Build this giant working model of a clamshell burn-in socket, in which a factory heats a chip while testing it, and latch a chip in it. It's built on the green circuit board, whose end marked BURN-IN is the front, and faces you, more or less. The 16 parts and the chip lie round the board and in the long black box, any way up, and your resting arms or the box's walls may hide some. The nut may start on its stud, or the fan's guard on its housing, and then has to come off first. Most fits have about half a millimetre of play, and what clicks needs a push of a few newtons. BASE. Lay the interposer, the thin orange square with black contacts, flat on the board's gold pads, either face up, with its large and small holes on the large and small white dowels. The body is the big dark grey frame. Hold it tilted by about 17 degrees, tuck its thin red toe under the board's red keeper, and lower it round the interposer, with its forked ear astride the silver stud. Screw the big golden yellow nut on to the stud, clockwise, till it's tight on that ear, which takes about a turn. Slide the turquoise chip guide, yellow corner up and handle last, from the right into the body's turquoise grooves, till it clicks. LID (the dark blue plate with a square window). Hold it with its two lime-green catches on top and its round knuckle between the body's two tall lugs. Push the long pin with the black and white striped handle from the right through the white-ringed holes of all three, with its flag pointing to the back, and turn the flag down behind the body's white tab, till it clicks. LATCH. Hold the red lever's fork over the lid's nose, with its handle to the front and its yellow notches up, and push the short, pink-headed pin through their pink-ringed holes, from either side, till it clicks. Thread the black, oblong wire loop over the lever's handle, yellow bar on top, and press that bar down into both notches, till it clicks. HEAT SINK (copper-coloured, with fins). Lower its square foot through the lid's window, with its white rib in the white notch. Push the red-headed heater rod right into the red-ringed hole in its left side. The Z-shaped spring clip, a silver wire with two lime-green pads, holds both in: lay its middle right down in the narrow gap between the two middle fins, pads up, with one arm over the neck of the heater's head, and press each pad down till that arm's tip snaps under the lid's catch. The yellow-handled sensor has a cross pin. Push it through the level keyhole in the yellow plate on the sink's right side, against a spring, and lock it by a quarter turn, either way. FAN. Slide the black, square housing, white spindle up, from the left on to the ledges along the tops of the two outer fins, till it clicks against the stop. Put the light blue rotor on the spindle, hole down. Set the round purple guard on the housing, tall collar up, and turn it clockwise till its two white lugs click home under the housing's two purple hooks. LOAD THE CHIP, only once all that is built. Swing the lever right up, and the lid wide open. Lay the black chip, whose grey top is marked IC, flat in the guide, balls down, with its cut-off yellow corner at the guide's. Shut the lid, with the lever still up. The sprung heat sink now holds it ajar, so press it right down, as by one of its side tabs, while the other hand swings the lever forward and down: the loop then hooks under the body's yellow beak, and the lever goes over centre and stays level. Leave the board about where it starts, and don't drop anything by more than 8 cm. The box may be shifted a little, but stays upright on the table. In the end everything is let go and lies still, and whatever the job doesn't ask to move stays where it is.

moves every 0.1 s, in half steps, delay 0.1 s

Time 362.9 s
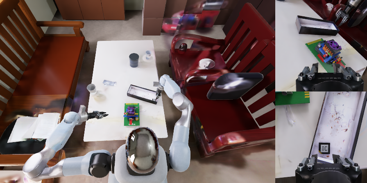C558 R554827437487599498506502600040e581713358 L440794378571559538567459438039e367724263

hold
hold
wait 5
R492524501
R488542501500500496500
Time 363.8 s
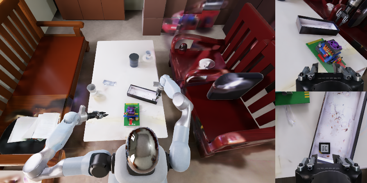C558 R554827438487599499506502600040e581714358 L439794378571559538567459438039e367724263

R484546499
R490536501
R498530502498500498500
R494524502
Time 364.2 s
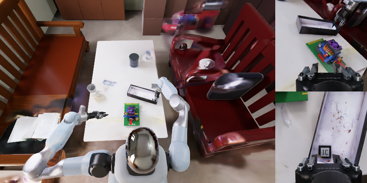C558 R552836437489599498506503600040e577720359 L439794378571559538567459438039e367724263

R494518502
R500512502e502518498
R500510502e504516498
R494510500
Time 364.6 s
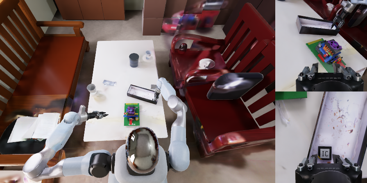C558 R551839438490599498506503600040e575724359 L439794378571559538567459438039e367724263

R498510500
R496512500
R496512500
R496506500
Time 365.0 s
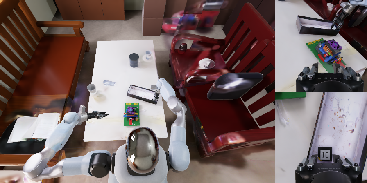C558 R551842438490599497506503600040e574726359 L439794378571559538567459438039e367724263

R496502502500500500460
R496500502500500500460
R496502500500498500466
R498502496500498500466
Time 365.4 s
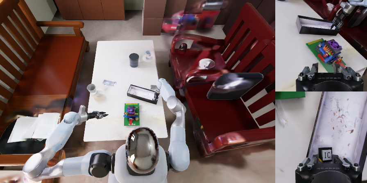C558 R551842438490599498507503600034e574727359 L439794378571559538567459438039e367724263

R498502496500498500466
R496502496
R496502496
R498502498
